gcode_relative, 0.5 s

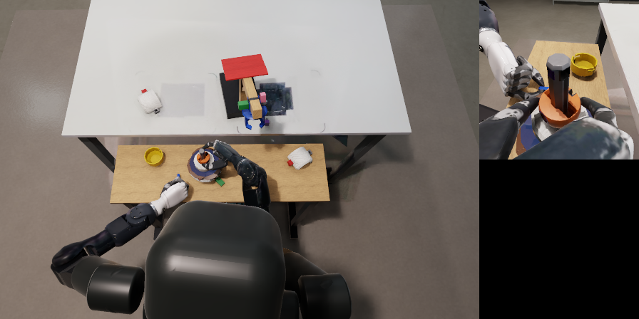R 433 106 43, -14 86 -49, 99 16 1, 46, tips -1 83 170, 6 146 175, -6 102 117, -26 105 118, -44 107 116. L 381 205 -66, 87 7 -49, 8 -100 0, 7, tips -6 89 179, -5 123 181, 9 98 122, 27 101 123, 45 104 119. Camera 12 -37 1085, 37 1 -93, 4 -100 0

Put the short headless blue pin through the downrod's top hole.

T1 G91 G1 X0.0 Y0.0 Z0.0 A0.0 B0.0 C0.0 S37.2
T2 G91 G1 X-3.6 Y-8.6 Z4.6 A-0.1 B-0.2 C-15.0 S0.0
